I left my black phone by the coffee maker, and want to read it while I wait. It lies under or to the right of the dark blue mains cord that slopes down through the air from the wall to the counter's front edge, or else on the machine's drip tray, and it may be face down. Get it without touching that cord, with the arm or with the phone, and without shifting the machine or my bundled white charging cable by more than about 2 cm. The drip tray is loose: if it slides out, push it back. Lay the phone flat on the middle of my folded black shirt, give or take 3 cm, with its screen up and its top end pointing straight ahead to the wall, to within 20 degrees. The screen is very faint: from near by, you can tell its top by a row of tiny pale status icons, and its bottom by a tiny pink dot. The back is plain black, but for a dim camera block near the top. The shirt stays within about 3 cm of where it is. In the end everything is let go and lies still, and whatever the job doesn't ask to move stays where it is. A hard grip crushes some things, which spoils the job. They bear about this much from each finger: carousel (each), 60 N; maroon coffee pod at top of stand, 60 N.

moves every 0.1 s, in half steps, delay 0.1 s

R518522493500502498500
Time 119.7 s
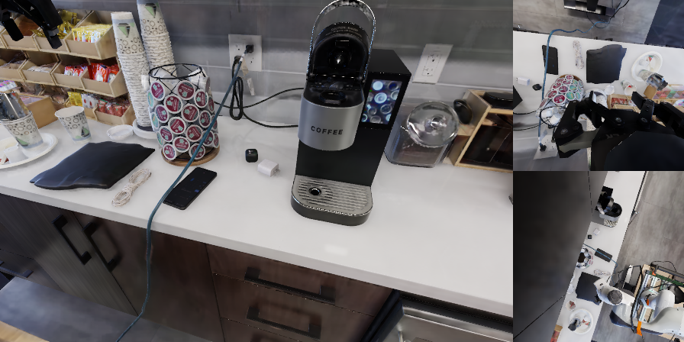C536 R385523402492597523403487521088e358442271

R537544484502504498500
R543548482
R555560478502504496500
R563564477504502494500
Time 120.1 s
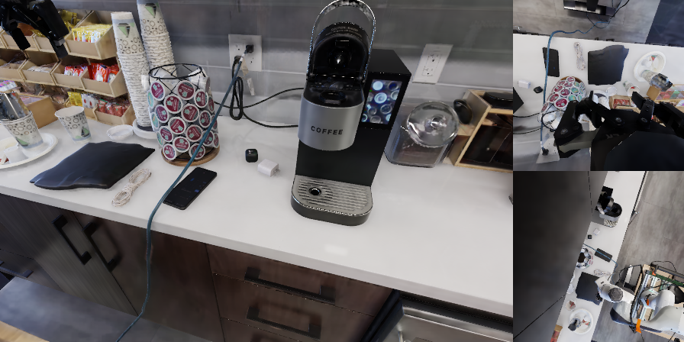C536 R389529400493597524404487523088e358442271

R567568473504502492500
R555554478504502492500
R555554476502502492500
R557556476504502492500
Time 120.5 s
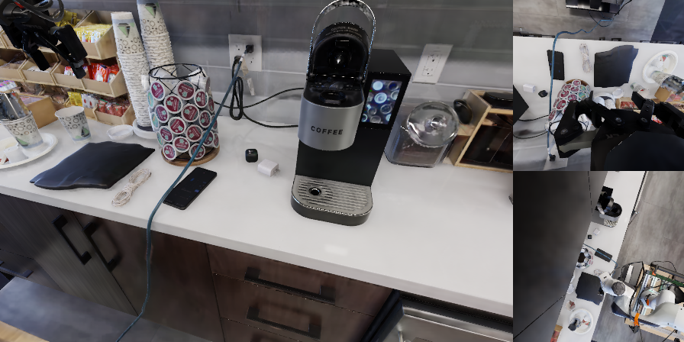C536 R395538397495597525404488525088e359442272

R565564475504502492500
R555552478502502494500
R557554476502502494500
R559556479502502494500
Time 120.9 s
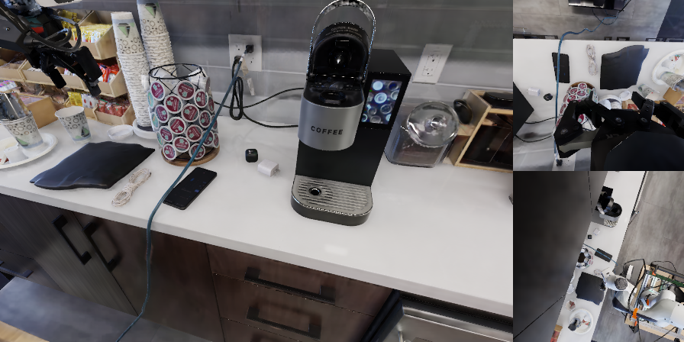C536 R403547393497596526404490528088e360442274

R565566475502502492500
R553552478500502494500
R555556478
R557558478498502494500
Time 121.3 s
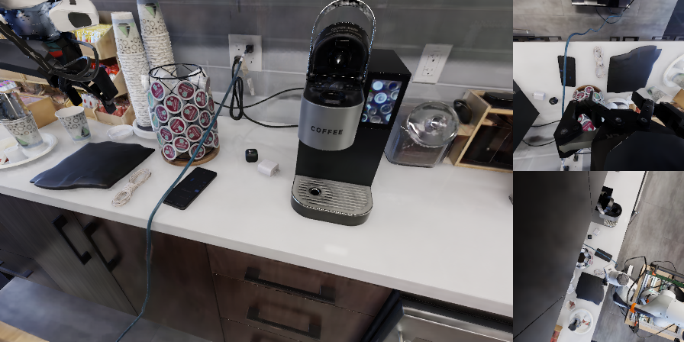C536 R410555390499596526405491530088e362441278

R565566475498504494500
R553552480
R555556478496504496500
R557558478496504498500
